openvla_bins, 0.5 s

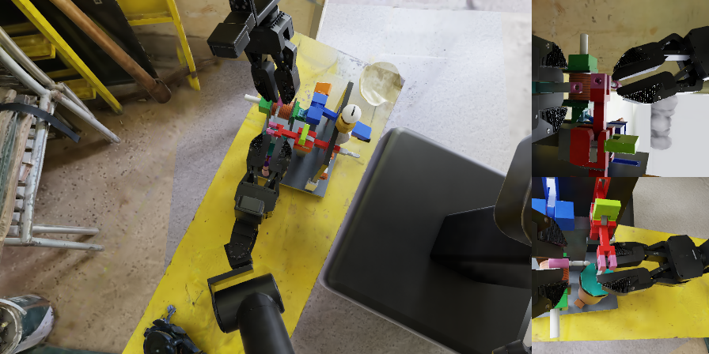R 28 -159 744, 20 65 73, -87 -22 44, 11. L 16 -76 793, 27 -91 32, 96 26 -7, 12. Camera 913, 0 -20 -98

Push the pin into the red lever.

128 128 128 128 128 128 0 126 125 118 125 134 133 0
